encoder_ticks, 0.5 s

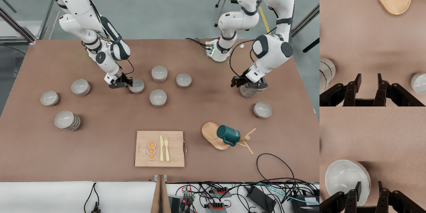R joints 15 7 27 -155 47 169 -5, 316 -243 41, -2 26 -96, 3 -96 -26, 41. L joints 4 -18 -3 -150 -13 130 9, 400 509 192, -3 -18 -98, 3 -98 18, 41. Camera 875 6 1047, -35 0 -94, 0 100 0
2224,2133,2352,286,2581,3967,1995,41,2096,1847,2017,339,1896,3531,2152,41

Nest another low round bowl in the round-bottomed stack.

2224,2150,2365,294,2615,3983,1972,0,2096,1847,2017,339,1896,3531,2152,41
